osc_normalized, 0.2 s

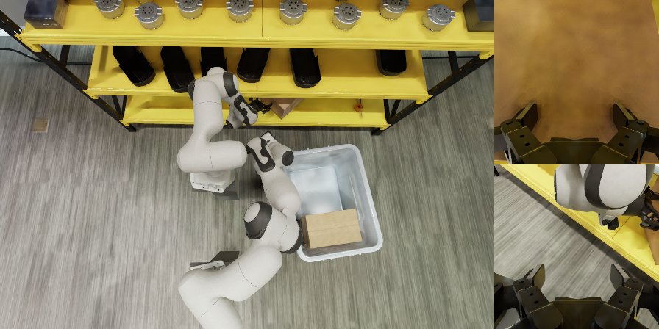R 198 443 323, -34 50 -80, 78 62 5, 75. L 265 794 159, 72 65 -27, -67 74 0, 85. Camera 125 4 1648, 0 23 -97, 100 -2 0

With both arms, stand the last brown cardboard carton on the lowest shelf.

[0.106, -0.099, 0.027, -0.071, 0.038, -0.130, -0.78, -0.051, -0.041, 0.020, 0.000, 0.000, 0.000, -0.99]
